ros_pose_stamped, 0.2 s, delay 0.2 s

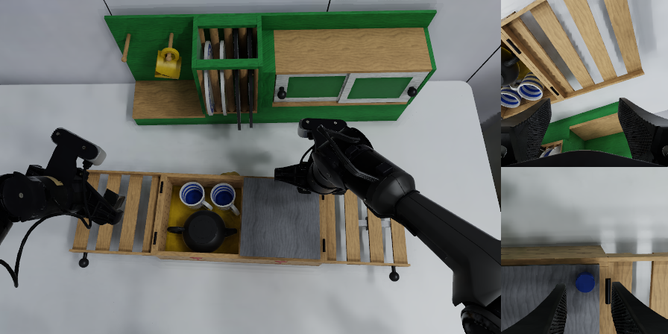R 355 -135 105, 17 -2 -99, -10 -100 0, 31. L 340 247 161, 32 -19 -93, 51 86 0, 70. Camera 137 -3 799, 35 -1 -94, -5 -100 0
right_pose: {position: {x: 0.3553, y: -0.1348, z: 0.1054}, orientation: {x: 0.995, y: -0.049, z: 0.086, w: 0.005}}
right_gripper: {position: 0.0312}
left_pose: {position: {x: 0.3401, y: 0.2468, z: 0.1611}, orientation: {x: 0.258, y: 0.947, z: -0.051, w: 0.184}}
left_gripper: {position: 0.0702}

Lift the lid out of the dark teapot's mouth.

right_pose: {position: {x: 0.3562, y: -0.1307, z: 0.1106}, orientation: {x: 0.995, y: -0.046, z: 0.091, w: 0.001}}
right_gripper: {position: 0.0305}
left_pose: {position: {x: 0.3402, y: 0.2468, z: 0.1611}, orientation: {x: 0.257, y: 0.947, z: -0.052, w: 0.184}}
left_gripper: {position: 0.0697}
